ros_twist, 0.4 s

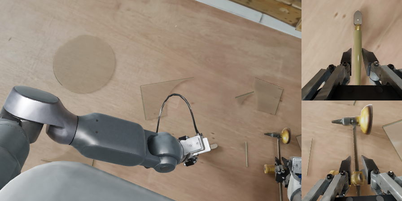R 359 -360 23, 55 21 -81, 36 -93 0, 22. L 284 -91 14, 26 -34 -91, -80 -61 0, 20. Camera 111 4 1199, 23 9 -97, 37 -93 0

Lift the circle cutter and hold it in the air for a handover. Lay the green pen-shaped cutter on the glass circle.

right_twist: {linear: {x: 0.001, y: -0.001, z: 0.003}, angular: {x: 0.00, y: -0.01, z: 0.02}}
right_gripper: {position: 0.000}
left_twist: {linear: {x: 0.002, y: 0.002, z: 0.000}, angular: {x: 0.00, y: 0.00, z: -0.01}}
left_gripper: {position: 0.000}
